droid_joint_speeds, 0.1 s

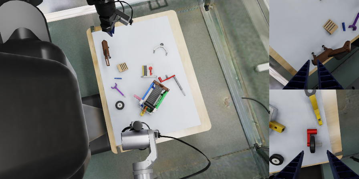R joints -45 -44 81 -110 -44 72 7, 187 -127 67, 0 0 -100, -25 -97 0, 59. L joints -69 98 -119 -103 -52 -24 -44, 203 409 155, 5 -28 -96, -54 -82 21, 20. Camera 211 -50 995, 4 16 -99, 97 -24 0

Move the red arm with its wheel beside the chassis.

[0.03, 0.06, 0.03, 0.13, 0.04, -0.07, -0.04, 0.43, -0.01, 0.00, 0.00, 0.00, -0.01, -0.01, -0.01, 0.80]
